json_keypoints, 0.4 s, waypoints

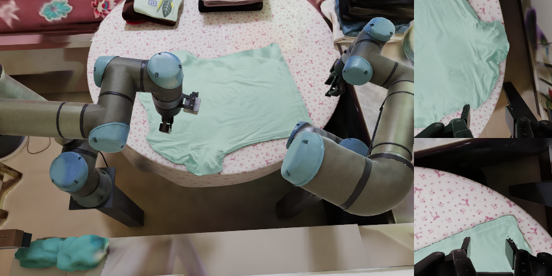R 287 -458 190, 3 9 -100, -98 22 -1, 50. L 124 128 299, 10 8 -99, -97 22 -8, 49. Camera -315 28 1122, 41 -2 -91, -5 -100 -1
{"right": {"points": [282.9, -468.1, 309.8, 321.1, -465.2, 190.9, 252.8, -449.9, 189.9]}, "left": {"points": [112.3, 117.8, 418.2, 90.8, 135.5, 296.5, 158.2, 119.9, 302.1]}}

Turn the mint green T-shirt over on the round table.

{"right": {"points": [256.5, -439.9, 240.3, 282.1, -435.2, 118.1, 213.4, -445.4, 123.2]}, "left": {"points": [83.1, 49.6, 286.9, 49.3, 45.2, 166.6, 118.2, 55.1, 167.1]}}
